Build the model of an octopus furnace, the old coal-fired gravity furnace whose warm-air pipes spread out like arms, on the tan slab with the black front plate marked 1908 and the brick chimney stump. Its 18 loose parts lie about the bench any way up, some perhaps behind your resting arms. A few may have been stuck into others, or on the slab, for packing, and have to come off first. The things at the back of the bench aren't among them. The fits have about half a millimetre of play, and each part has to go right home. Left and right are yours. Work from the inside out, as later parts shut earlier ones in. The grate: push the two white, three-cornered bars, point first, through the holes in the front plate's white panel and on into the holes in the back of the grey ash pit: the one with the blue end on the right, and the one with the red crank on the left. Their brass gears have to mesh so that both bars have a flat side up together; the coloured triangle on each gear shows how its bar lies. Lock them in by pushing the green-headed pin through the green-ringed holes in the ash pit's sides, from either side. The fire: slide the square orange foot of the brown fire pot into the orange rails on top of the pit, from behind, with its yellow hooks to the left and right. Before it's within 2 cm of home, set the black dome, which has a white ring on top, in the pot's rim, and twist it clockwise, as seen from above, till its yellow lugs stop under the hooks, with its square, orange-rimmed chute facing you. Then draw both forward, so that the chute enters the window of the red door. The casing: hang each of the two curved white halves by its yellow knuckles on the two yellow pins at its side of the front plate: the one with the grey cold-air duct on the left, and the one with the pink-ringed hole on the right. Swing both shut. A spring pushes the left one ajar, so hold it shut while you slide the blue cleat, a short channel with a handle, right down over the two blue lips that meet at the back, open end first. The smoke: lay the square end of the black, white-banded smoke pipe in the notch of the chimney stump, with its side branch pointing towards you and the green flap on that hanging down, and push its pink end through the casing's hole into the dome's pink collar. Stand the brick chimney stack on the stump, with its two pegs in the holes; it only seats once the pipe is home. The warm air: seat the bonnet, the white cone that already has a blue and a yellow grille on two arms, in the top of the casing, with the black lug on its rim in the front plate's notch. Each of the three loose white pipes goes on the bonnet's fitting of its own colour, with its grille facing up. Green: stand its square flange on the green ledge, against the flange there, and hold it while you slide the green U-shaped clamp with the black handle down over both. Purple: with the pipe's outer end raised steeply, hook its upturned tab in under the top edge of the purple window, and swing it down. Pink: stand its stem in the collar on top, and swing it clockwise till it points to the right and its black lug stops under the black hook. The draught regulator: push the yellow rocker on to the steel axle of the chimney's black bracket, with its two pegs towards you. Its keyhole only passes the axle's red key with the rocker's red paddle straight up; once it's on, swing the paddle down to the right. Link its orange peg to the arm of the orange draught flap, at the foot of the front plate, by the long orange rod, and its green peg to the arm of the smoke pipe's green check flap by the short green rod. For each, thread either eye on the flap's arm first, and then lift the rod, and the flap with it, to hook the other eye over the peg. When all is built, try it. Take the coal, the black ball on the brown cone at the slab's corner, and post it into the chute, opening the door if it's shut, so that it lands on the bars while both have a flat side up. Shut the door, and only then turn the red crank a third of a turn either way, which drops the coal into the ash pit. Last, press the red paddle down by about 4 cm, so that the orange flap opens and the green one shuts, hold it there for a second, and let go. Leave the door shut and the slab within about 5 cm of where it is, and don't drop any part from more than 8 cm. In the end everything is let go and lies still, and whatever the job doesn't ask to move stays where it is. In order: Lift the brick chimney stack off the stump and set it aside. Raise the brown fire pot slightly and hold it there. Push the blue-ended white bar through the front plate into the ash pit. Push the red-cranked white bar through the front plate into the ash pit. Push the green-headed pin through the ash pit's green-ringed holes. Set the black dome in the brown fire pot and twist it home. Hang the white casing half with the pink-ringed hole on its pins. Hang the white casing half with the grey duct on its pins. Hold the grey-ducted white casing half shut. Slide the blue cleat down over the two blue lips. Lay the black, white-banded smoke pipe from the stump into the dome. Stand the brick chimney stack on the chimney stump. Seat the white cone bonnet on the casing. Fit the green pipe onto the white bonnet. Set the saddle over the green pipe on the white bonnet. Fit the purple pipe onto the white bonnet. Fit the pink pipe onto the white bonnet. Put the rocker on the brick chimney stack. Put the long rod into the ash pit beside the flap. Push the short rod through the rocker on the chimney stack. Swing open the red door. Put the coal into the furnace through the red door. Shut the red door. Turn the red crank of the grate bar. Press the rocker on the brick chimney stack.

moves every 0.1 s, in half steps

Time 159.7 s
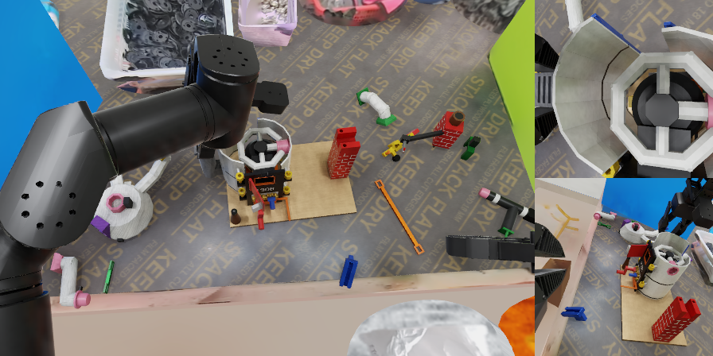C566 R572646291423559523564572528012e637611208 L472678351475597498511501401036e447595287

L500510500e492524506
L502514500
L502514500
L502512500
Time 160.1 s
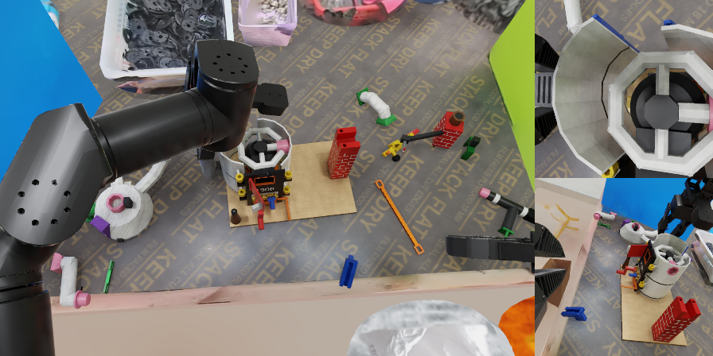C566 R572646291423559523564572528012e637611208 L472680351475597498511501401036e445598288

L502516500
L500500500
hold
hold
hold
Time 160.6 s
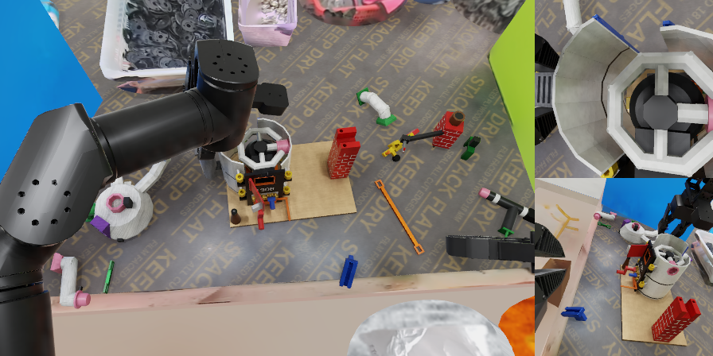C566 R572646291423559523564572528012e637611208 L472680352475597499511501401036e445598288

L500502498500498500490
L500502498502498502490
L500506500
L500512500
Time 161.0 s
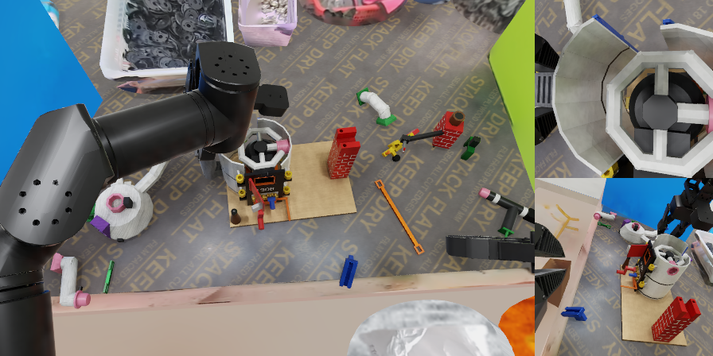C566 R572646291423559523564572528012e637611208 L472680351475597499512502401036e446598288

L500510500
L500510500e494522504
L500512500e492524504
L500512500
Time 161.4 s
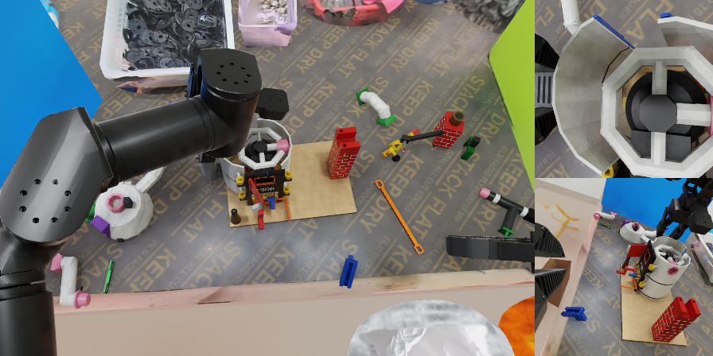C566 R572646291423559523564572528012e637611208 L472682351475597499512502401036e445601288

L500504500
hold
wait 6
L506502508500510500490
L513502513500522500490
